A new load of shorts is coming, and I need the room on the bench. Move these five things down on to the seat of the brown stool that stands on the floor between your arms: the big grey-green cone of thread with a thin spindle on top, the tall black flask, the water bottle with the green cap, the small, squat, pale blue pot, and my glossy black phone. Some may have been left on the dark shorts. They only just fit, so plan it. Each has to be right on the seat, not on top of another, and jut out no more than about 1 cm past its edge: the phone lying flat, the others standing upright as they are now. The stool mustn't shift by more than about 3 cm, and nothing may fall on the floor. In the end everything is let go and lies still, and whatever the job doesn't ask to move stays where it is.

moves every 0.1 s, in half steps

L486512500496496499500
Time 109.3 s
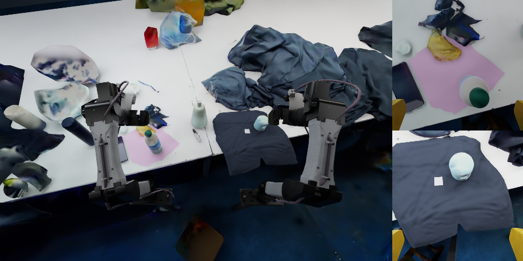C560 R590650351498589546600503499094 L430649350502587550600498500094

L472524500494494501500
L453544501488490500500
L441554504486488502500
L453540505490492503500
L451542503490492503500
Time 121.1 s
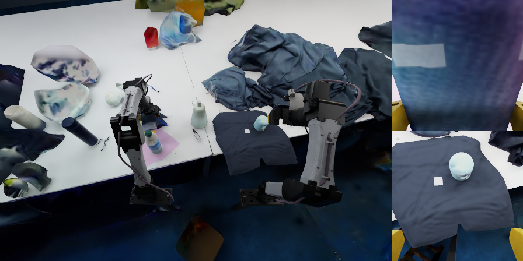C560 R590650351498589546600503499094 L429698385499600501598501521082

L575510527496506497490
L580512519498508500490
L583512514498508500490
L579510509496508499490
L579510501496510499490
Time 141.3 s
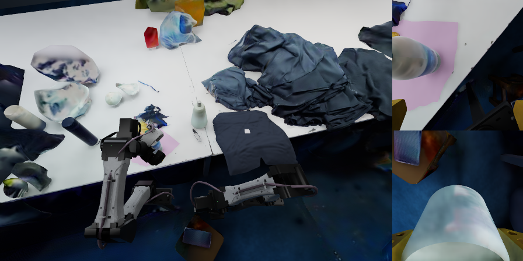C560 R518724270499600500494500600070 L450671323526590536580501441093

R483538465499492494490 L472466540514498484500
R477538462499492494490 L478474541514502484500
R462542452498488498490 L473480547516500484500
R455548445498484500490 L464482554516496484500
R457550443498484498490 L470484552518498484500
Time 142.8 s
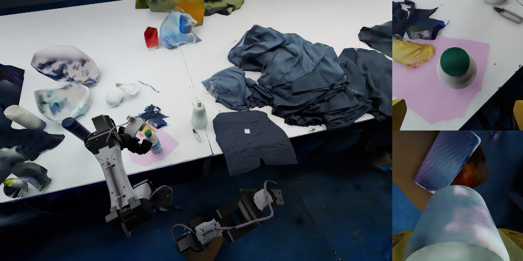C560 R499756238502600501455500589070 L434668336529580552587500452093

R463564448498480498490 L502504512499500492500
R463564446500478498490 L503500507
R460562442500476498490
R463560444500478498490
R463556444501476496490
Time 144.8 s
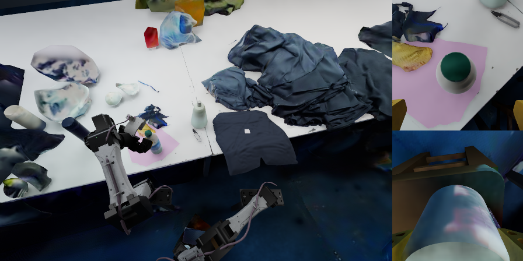C560 R480785212501600500425500566070 L435668337532579552587497452093

R508528501
R506524501
R504522499
R506522501
R506522501
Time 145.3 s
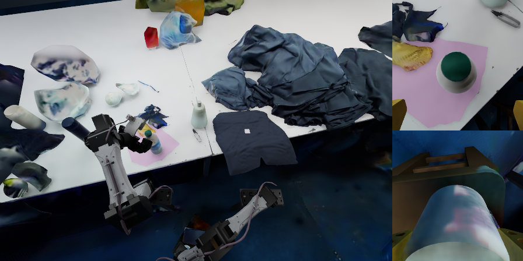C560 R480786212501600500425500566070 L434668337531579552588497452093

R510520503
R508512501
R502504498
R499498496
R499498496
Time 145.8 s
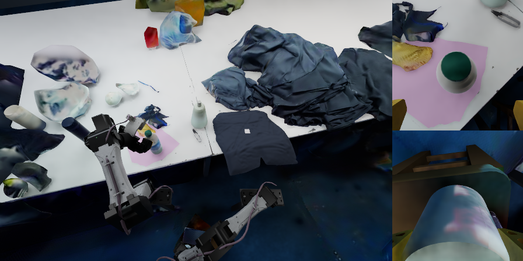C560 R481788212502600501425501566070 L434668337531579552588497452093

hold
hold
hold
R501508496 L504520515
R501516492 L508542529
R501520492 L518568531
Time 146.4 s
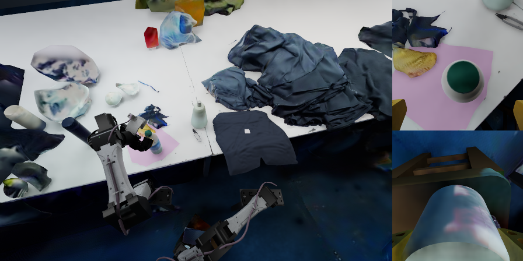C560 R480789211502600500425501566070 L434670340531578555587501451093

R507518495 L521578525493498495500
R507514497 L518572519491496495500
R503510496 L514558512491494495500
R501508496 L513546510492496497500
R500508498 L511540508494496497500
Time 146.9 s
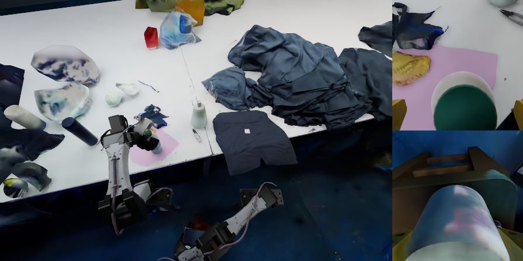C560 R480792210502600500425502566070 L438682346532578554587499450093

R502508498 L507536505494496497500
R504508499 L508532503494496499500
R502506498 L506528503
R502504498 L506524501
R502506498 L504524501
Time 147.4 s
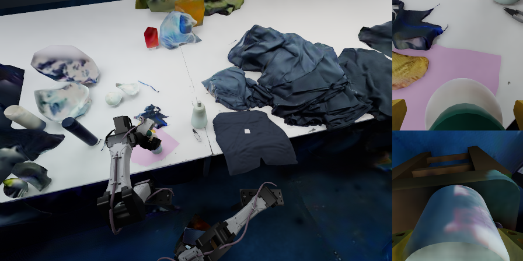C560 R481793210502600500425502566070 L439687348531578554587499451093

R502508498 L506524501
R502510498 L506526501
R502508498 L504522499
R502504498 L503516496
L503512496
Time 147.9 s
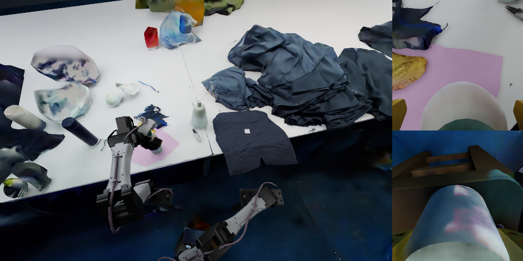C560 R481794211503600500425502566070 L440689349531579553587499451093

L503510496
L503510496
L501510496
L501508496
L500504498
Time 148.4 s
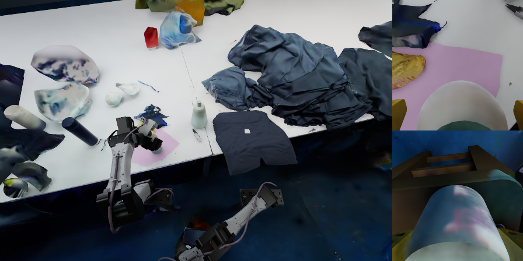C560 R481794210503600500425502566070 L440690349531579553588498452093

hold
hold
hold
R500502500502500500524 L500500500500500498460
R500504500502500500524 L500500500500500498460
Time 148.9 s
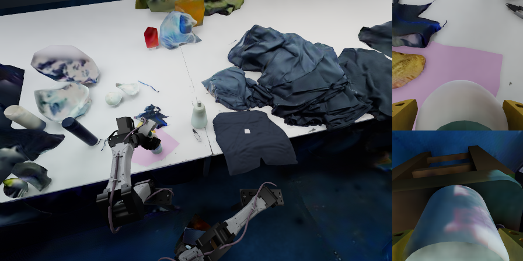C560 R481794210502600500425502566082 L440690349531579553588498452071

R498504500500500500520 L500498500500500500460
R503508505 L500498500500500500460
R507510507 L500496500500500500460
R507508509 L500494500500500500460
R503496505 L501464496
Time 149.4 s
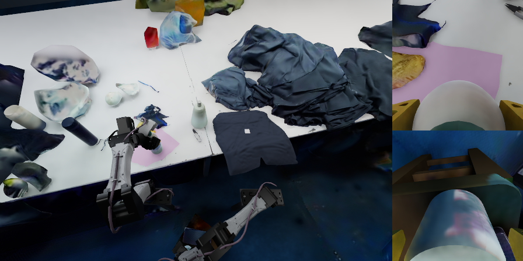C560 R480794209502600500425501566092 L440690349531579552588498452068

R498486502 L499434494
R496482499 L498426500
R487458494 L496390512514502502490
R487436494 L497362510516502502490
R483428492 L497392510518502503490
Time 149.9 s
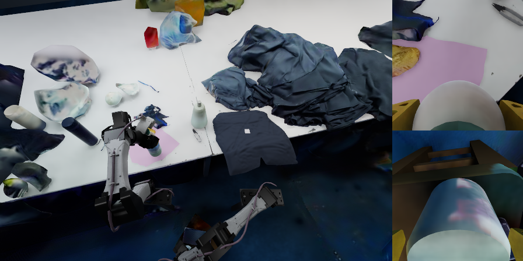C560 R482792211506600503425503566092 L441678344532583546588493452068

R476424486497500508500 L494434517520502503490
R476428486497500508500 L496472512514502502490
R485440492 L499480510512502502490
R492448497 L499484508512502502490
R492450499 L499490504510502499490
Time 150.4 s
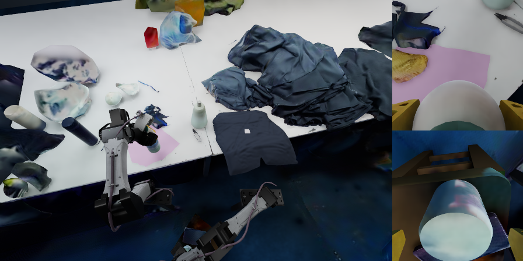C560 R480786209504600501425502566092 L440675346531581549588496452068

R490448497 L502496502508502499490
R489450494 L502490502510502499490
R489454494 L502484502510502499490
R490460497 L502480502510502499490
R492464497 L502478502510502499490
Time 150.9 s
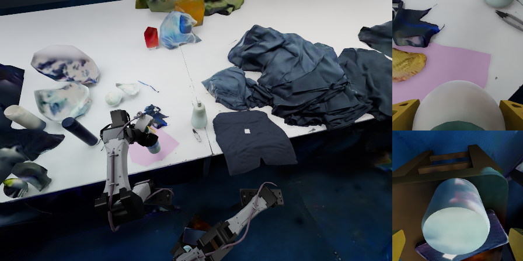C560 R480784209504600501425502566092 L440678346531582549588495452068

R492464497 L502478502510502499490
R489468494 L502478502510502499490
R490478497 L502480502510502501490
R498492502 L502484502508502501490
R503504505 L502488502
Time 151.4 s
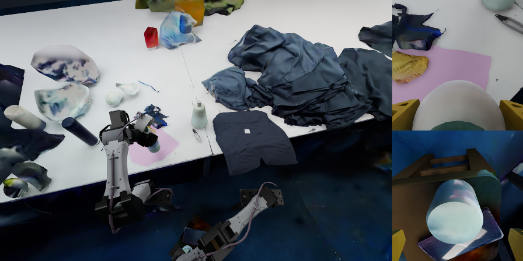C560 R479779208502600500425502566092 L440676346531580552588497452068

R503506505 L502492502
R502504502 L500494502
R500504502 L499494504
R502504502 L500494502
R502504502 L500494502
R502504502 L500494502
R502504500 L500494502
R502504500 L500496502
R502504500 L500494502
R502504500 L500496502
R502504500 L498496502
R500504502
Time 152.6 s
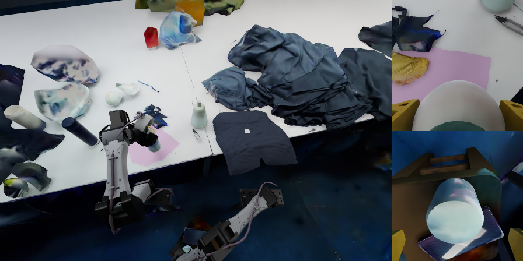C560 R479779208502600501425501566092 L440675346531580552587497452068

R502504502
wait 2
R502504502
hold
R504490517498506502500
R506476531496510501500
R507452549495518503500
R489420549490522511500
R472414542488522514500
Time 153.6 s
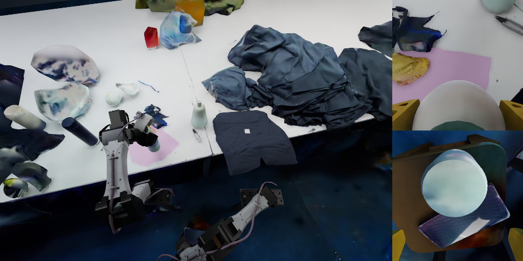C560 R486778216505600502428502569092 L440675346531579552588498452068

R473416547488524514500
R487424553490524511500
R499426563491526509500
R490442541493520509500
R488440541491520509500
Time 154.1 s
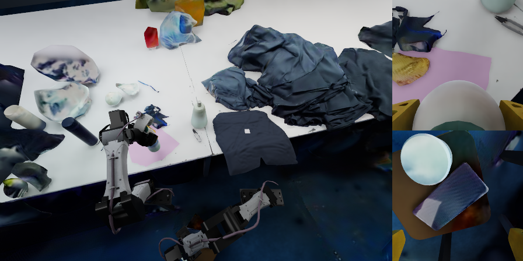C560 R485766227499600498439501579092 L440675346531579552588498452068

R492436545490522511500
R498428560490524511500
R486440542490520511500
R486440540490520511500
R495440548492522511500
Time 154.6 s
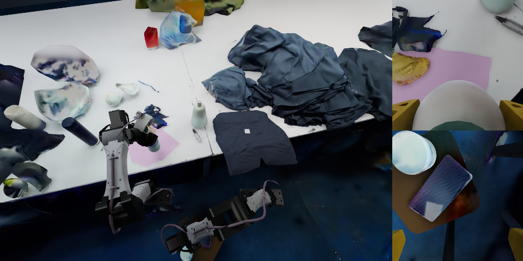C560 R486756238494600496450500587092 L440675346531579552588498452068

R504432559492524511500
R490444543492520511500
R488444545492520513500
R495444552492520511500
R503436567492524511500
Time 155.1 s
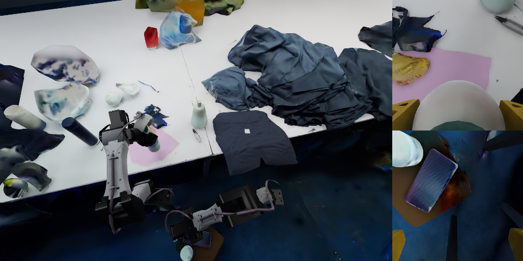C560 R488746249489599495462500592092 L440675346531579552588498452068

R491446547492518511500
R493448548494518511500
R502450555495520509500
R507442566495524509500
R499452552495520509500
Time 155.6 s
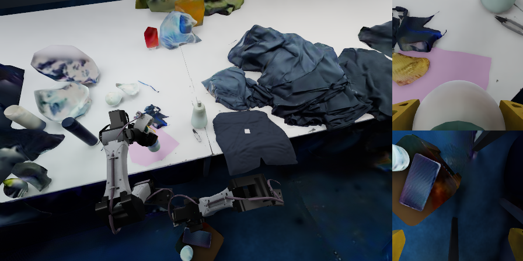C560 R488737260483598495475500597092 L440675346531579552588498452068

R499454550495518509500
R506454557497518508500
R510446570497522510500
R501456553497518510500
R503458553497516510500
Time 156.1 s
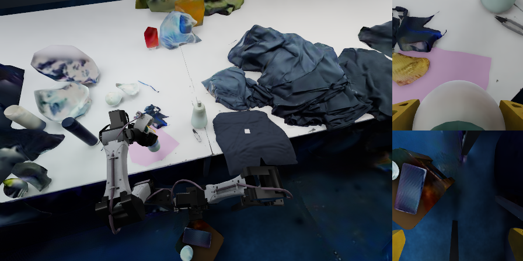C560 R489729271477597497487500599092 L440675346531579552588498452068

R509460562497518508500
R512450574497522508500
R505458553497516508500
R503460551497514510500
R506460557497516510500
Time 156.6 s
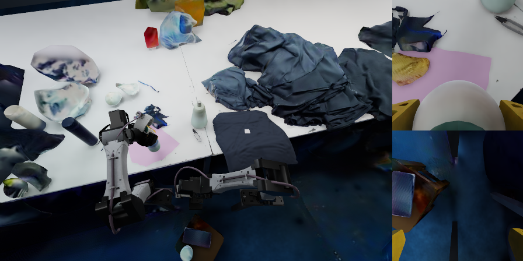C560 R490722284474597500500500600092 L440675346531579552588498452068

R508450574497520510500
R505460551497512508500
R503460551499510510500
R498454556498512512500
R500442573498516514500
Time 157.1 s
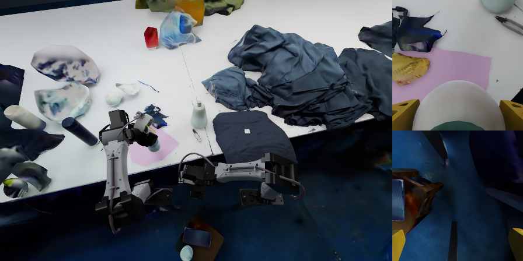C560 R493717295473596503512500599092 L440675346531579552588498452068

R492450553498512514500
R486444555500512516500 L511498493500502500490
R485438561501512518500 L522498487500504500490
R487430577501516518500 L531496480
R484438558501510518500 L527502484
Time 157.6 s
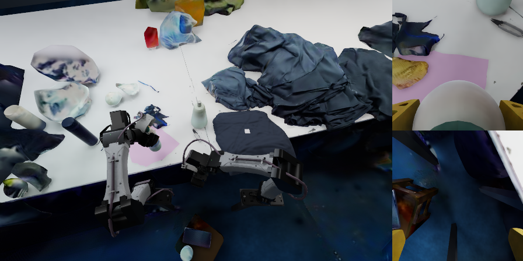C560 R496710309470595508526500596092 L443673345532578554586500449068

R486440557502510516500 L534508474494502497490
R491438561502512516500 L543516466492504499490
R491430579503518519500 L555518457490504499490
R487438561504512517500 L537526465488500498490
R490438559504510517500 L538538461486498500490
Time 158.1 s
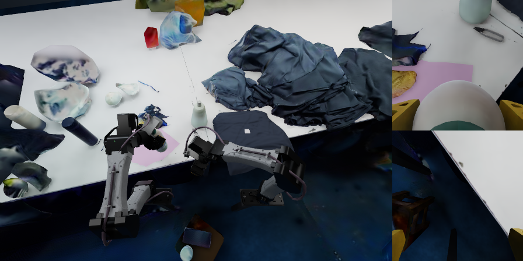C560 R497704321468594512537500593092 L452670341536576555583501444068

R493438566504512517500 L547546456484500502490
R494430582506516517500 L562544448486502500490
R492442559506512515500 L538538463488496500490
R492448559504510513500 L533542466488494502490
R499450566504514513500 L537546465487494504490
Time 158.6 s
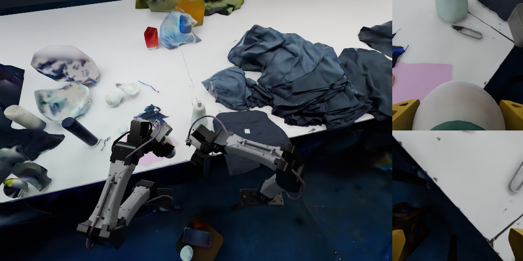C560 R498696333465592518547500588092 L464671333540576551578500438068

R498442587506518515500 L551550455487498504490
R497458562503512510500 L527544469489492505490
R498462560503512508500 L522546471491490507490
R499460566503514508500 L529550466493492509490
R500450585505520511500 L541554455493496509490
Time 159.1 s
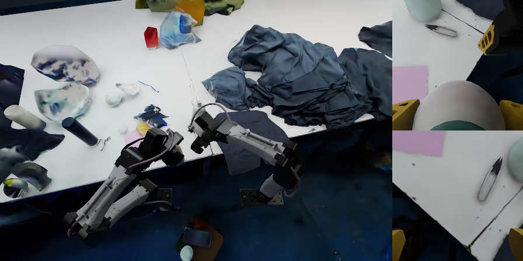C560 R499688346463589525557500582092 L475674323545577546573498431068

R499460564503514510500 L520548473493490507490
R501462565503516508500 L514550476495486507490
R502460571503518508500 L516556470497488510490
R504452587505522511500 L527562455497494510490
R505462567505516509500 L512554473499490510490
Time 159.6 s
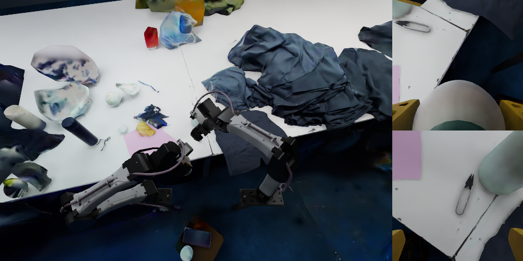C560 R500682358463588531565500576092 L483679314548578541568496427068

R505464567505516509500 L505558478501488510490
R506460574505518507500 L510564475503490510490
R509454590507524509500 L515574462503494510490
R509464568505518507500 L503560478503490510490
R509468562505518507500 L501564480505488511490
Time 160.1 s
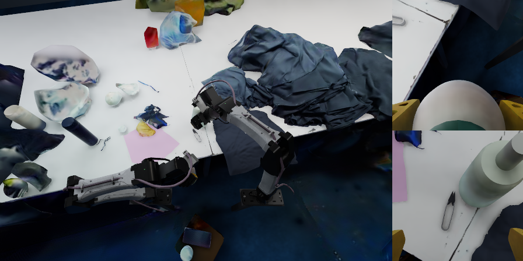C560 R502675371464585537573501568092 L490686305550578537564495424068

R509468562505516505500 L503572476507492509490
R510464570505518505500 L505582466507496511490
R513468564505518505500 L501590466506494513490
R510472558505516505500 L501590468509494511490
R509476550505514505500 L498588471509494509490
